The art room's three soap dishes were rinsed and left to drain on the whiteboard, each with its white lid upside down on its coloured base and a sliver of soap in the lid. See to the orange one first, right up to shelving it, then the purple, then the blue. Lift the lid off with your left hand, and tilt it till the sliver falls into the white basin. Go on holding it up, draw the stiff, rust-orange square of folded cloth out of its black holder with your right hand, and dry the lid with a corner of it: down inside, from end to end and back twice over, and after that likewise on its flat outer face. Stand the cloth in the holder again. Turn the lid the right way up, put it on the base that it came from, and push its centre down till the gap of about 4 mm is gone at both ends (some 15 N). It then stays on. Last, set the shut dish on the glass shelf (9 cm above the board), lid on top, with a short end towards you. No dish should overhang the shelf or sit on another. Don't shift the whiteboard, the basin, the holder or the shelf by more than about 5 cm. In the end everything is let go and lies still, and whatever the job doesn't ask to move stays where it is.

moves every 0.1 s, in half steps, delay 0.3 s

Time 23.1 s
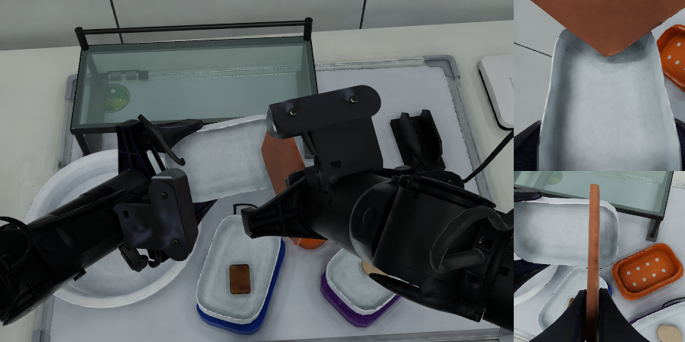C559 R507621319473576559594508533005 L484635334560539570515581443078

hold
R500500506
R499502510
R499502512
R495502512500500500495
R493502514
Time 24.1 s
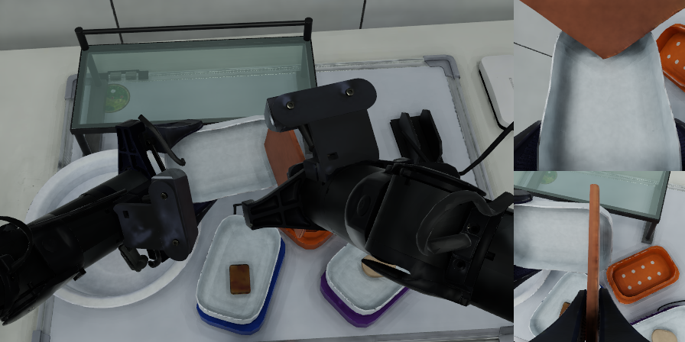C559 R507623322475577559594506532005 L483635334560539570514581442078

R498498504 L504496498
R498498504 L504496498
R498498504 L504496498
R498498502 L504496498
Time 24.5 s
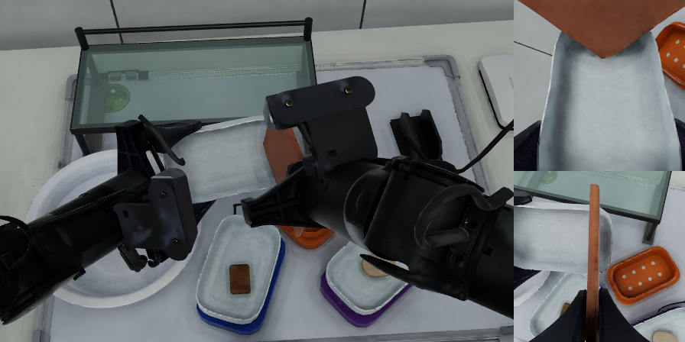C559 R507623322474577559594507532005 L483635334560539570514580442078

L504496498
L504498498
L504498498
L502498498
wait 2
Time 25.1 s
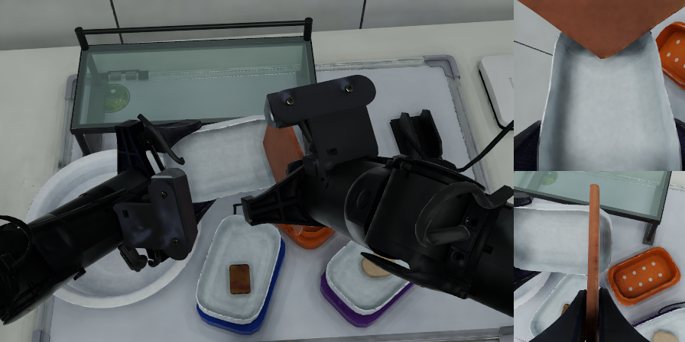C559 R507623322474576559594507532005 L483635335560539570514581443078

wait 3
R494498498
R488498493500498502495
R471498489500492504495
R457500484500488506495
R441500483498484510495
R433502479495482512495
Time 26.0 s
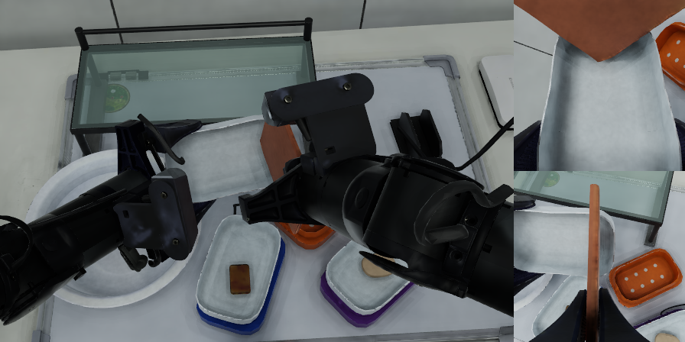C559 R506622323473576559594508533006 L483635334560539570514581443078

R435504481495482512495
R437506481496482510495
R449506483498484508495
R461508486498486506495
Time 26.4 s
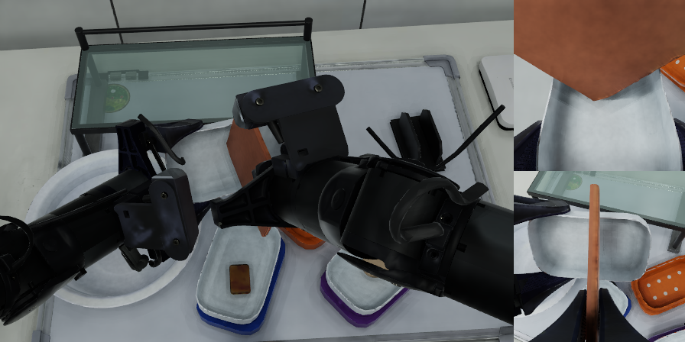C559 R496622321464574556591514540006 L484635334560539570515581443077

R482508491498492500495
R500508494498498498495
R520506499500504494495
R538506502501508490495
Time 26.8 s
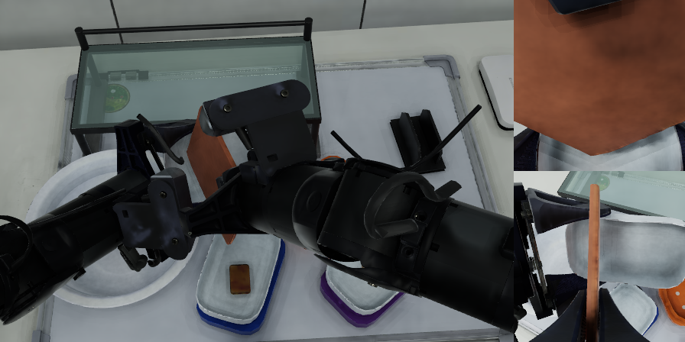C559 R490622320457573553588518545006 L483635335560539570515580442077

R560506507501514486495
R578508512503520482495
R583512516501522480495
R583512516501522482495 L496500502
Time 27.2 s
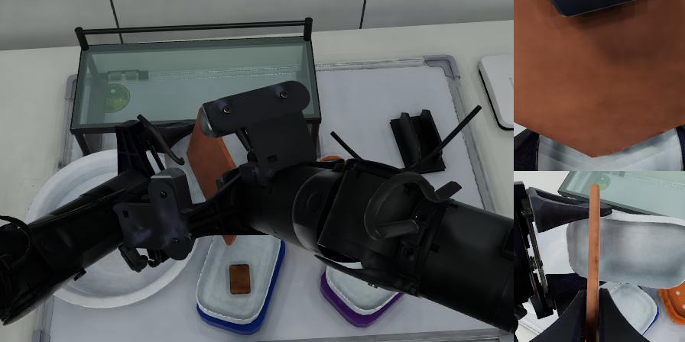C559 R492621320459573554588517544006 L484635334560539570515581443077

R569512513501518484495 L496500502
R558512509501514486495 L496500502
R534510500499508490495 L496500504
R518506493498502494495 L496500502
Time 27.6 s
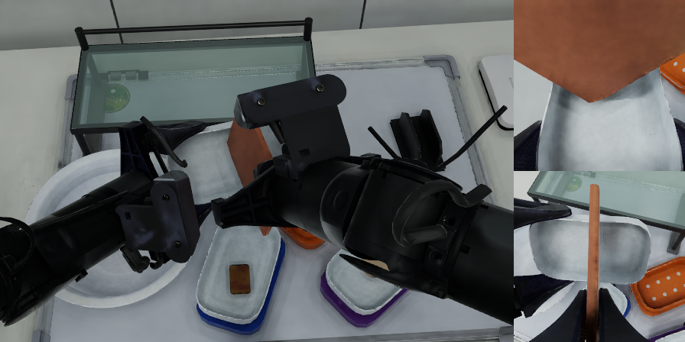C559 R501621322469574559593511536006 L484635334561539569514581443077

R497506488496496498495 L496500502
R479504483496492502495 L496500502
R459504480496488506495 L496500502
R441504477496482510495
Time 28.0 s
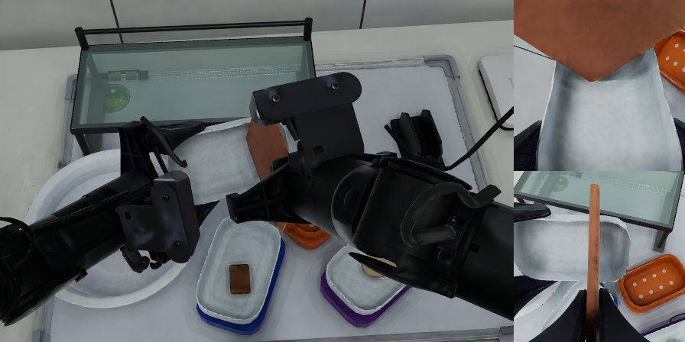C559 R503622323471575560593509534006 L484635334561539569514581443077

R435504477496480510495
R437504479496480510495
R451504482498484508495
R463504486498488506495 L504498498
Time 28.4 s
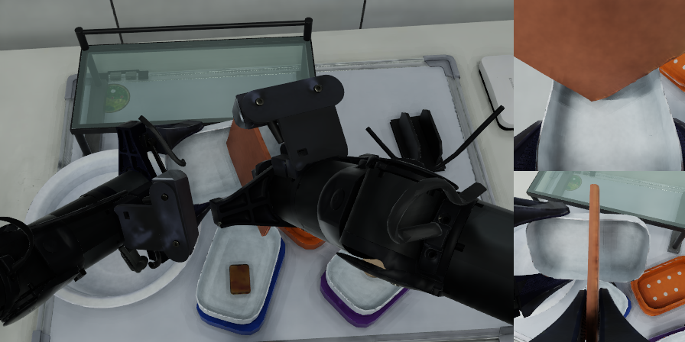C559 R496622321464574556591514540006 L483635334560539570514581443077

R483504489498494502495 L506496498
R498506494498498498495 L508496498
R520506497500504494495 L508496496
R538506500501508490495 L506496498
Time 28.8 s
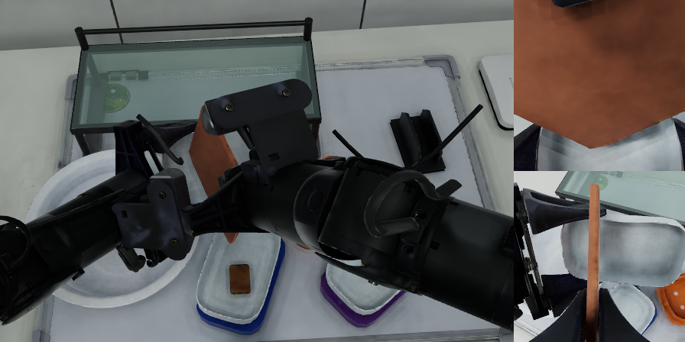C559 R491622320458573553588518544006 L483635335559540570514580442077

R554506505501512488495 L506498498
R564508509501516484495
R566512511501516484495
R564514511499516484495 L496504502
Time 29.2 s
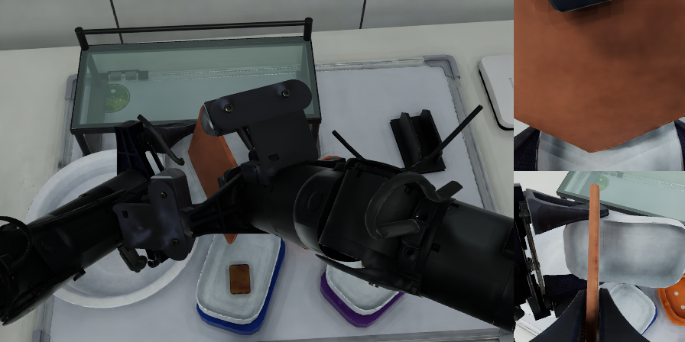C559 R492621320459573554588517544006 L484635334560539570515581443077

R558514509499514486495 L496504502
R550514506499512486495 L496504502
R546512504499510488495 L496502502
R544512504499510488495 L498502502
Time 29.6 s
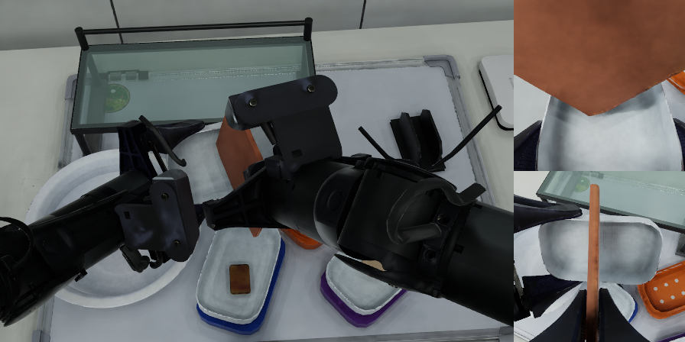C559 R498621322465574557591513539006 L484635334561538570515581443077

R542512504499510490495 L498502502
R542510502499510490495 L498502502
R536510502499508490495
R530508500498506492495
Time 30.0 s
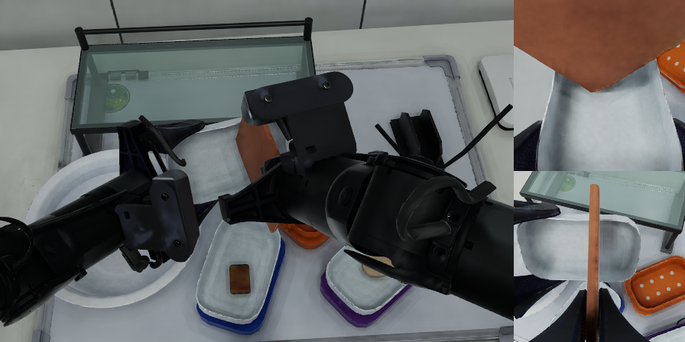C559 R502622323469575559593510536006 L484635334561538570514581443077

R526508497498506492495
R524508497498504494495
R522508495498504494495
R520506495498504494495
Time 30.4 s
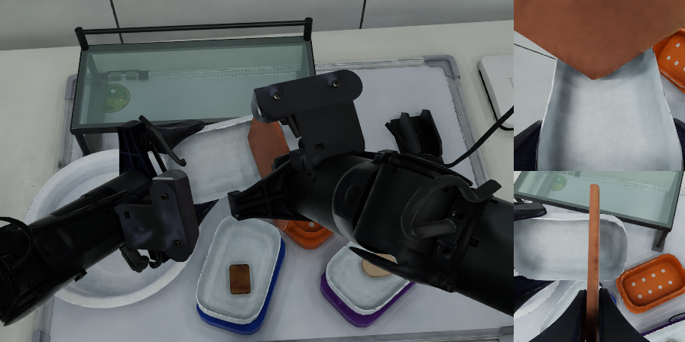C559 R504622324471575559594509534006 L484635334560539570514581443077

R516504495
R508500496
R502498498
hold
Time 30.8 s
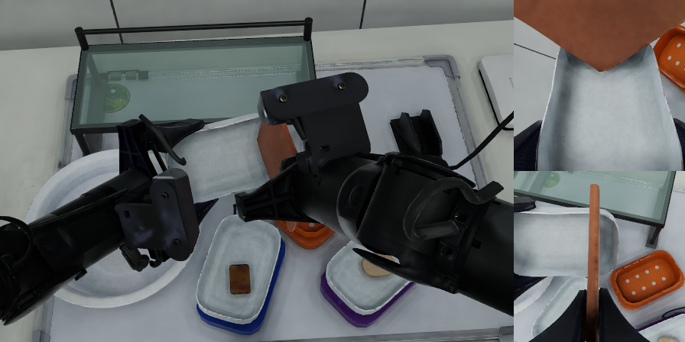C559 R506623323474576559594507532006 L484634334560538570514581443077

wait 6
R502502502500496502495
R506504506500492506495
R506504508500490506495
R504506508498488508495
R504508508498488510495
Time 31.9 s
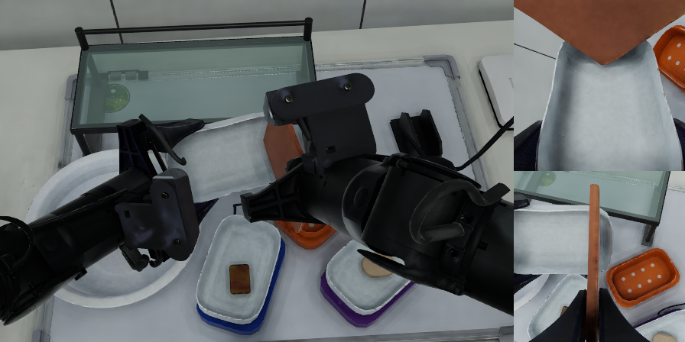C559 R508623324474576559594507532006 L484635334560538570514581443077

R504508508498488510495
R500506506500492506495
R498504504
R498504502
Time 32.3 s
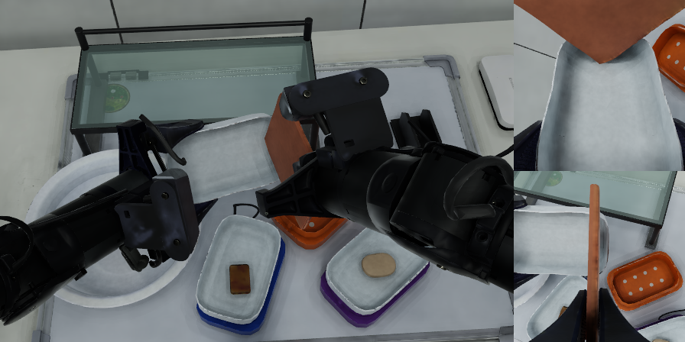C559 R509624325467575557592511538006 L484635334560539570514581443077

R498504502
R498504502
R498504502
hold
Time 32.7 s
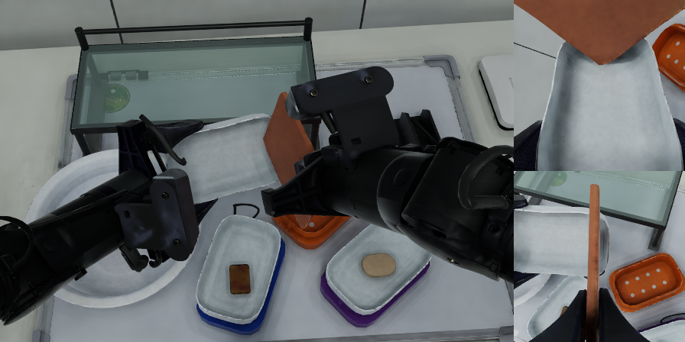C559 R509624325466575557591512539006 L484635334560539570514581443077

hold
hold
R494500496
R488498493498498502495
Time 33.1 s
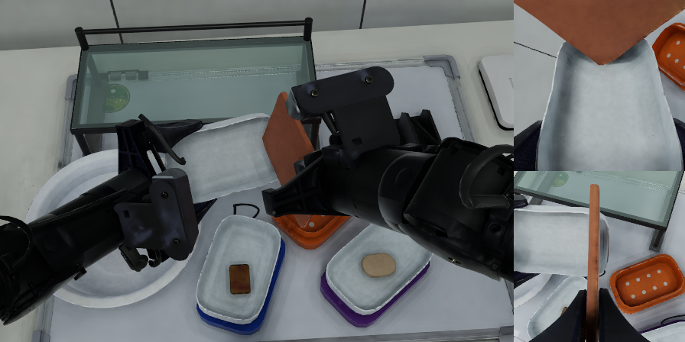C559 R509624325465575557591512539006 L484635334560539570514581443077

R471496487498494506495
R455494482498490508495
R435490477498486510495
R425488476499484510495
R425488476499484510495
R429490478499486510495
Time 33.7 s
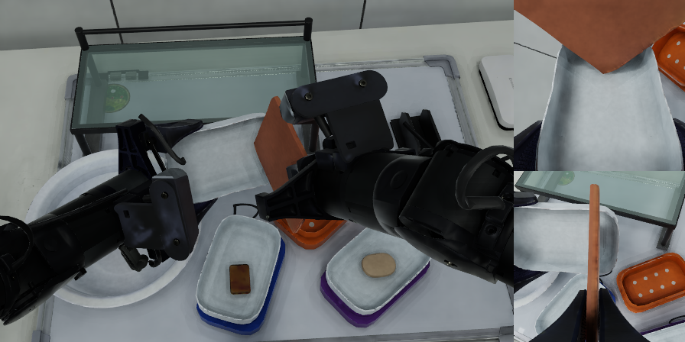C559 R505624323462575554590516542006 L484635334560539570514581443077

R443490485499488510495
R455492488500490508495
R474494495500496504495
R492496502
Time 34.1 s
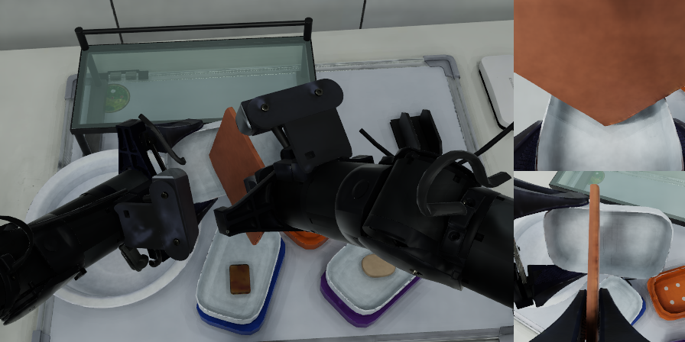C559 R495623320455573551585520548006 L484635334560539570514581443077

R514498509502504498495
R531500514502508494495
R547502518502512492495
R557506523502512490495
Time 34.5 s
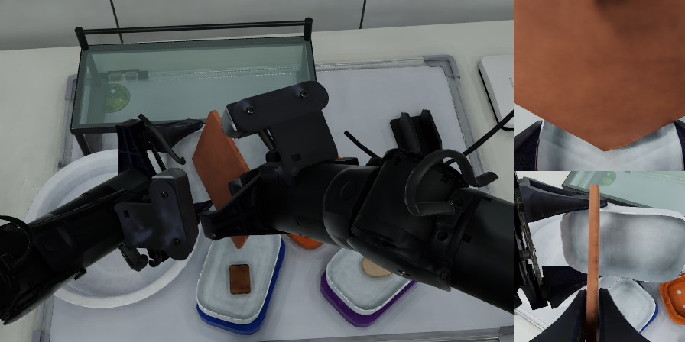C559 R493623320453573550585521549006 L484635334560539570514581443077

R555508521502512490495
R549508518502512490495
R543508516501510490495
R537508514501510490495
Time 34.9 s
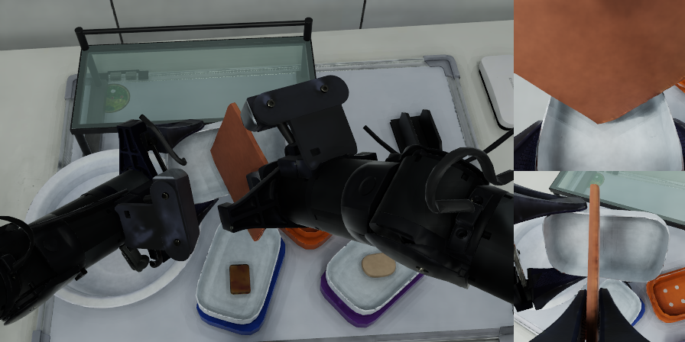C559 R499623322456573553587519546006 L484635334560539570514581443077

R533508514501508490495
R531508512500508492495
R528508509500506492495
R528508509498506492495
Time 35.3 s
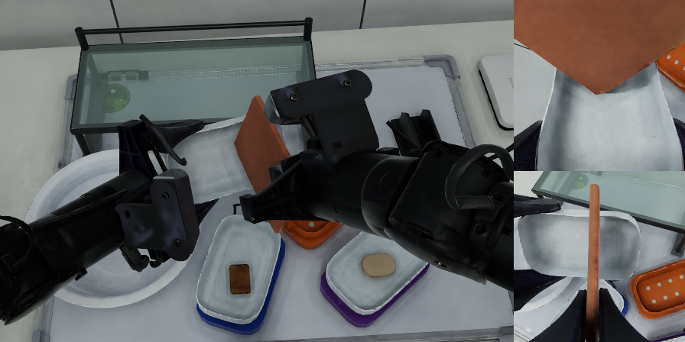C559 R504623324460573555589517543006 L484635334560539570514581443077

R528508509498506492495
R528508509500506492495
R522508505500506494495
R516506503500504494495
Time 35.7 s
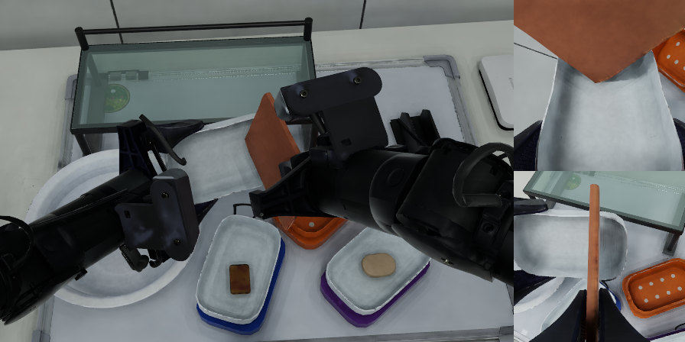C559 R506623325462574556590516541006 L484635334560539570514581443077

R512504503498504494495
R512504503
R510504502
R508502502
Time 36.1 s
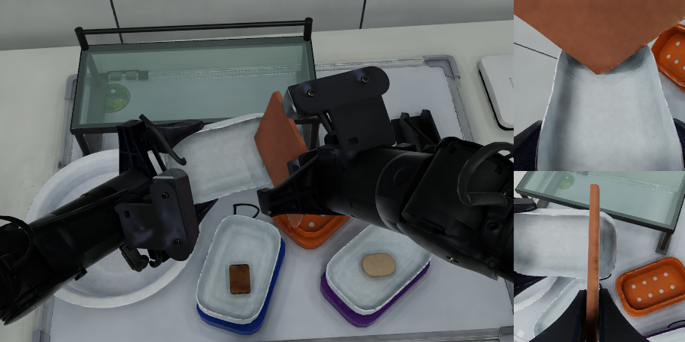C559 R507624325463574556590514541006 L484635334560539570514581443077

hold
hold
hold
hold
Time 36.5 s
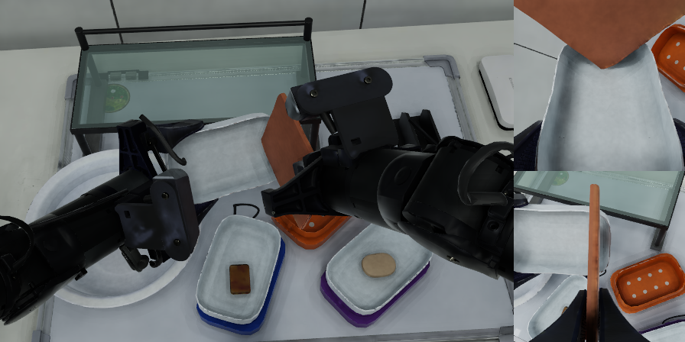C559 R509625325465575556591513539006 L484635334560539570514581443077

R494498500500494506495
R490498498499488510495
R472496491499484512495
R455494484499482514495
R435490475501482516495
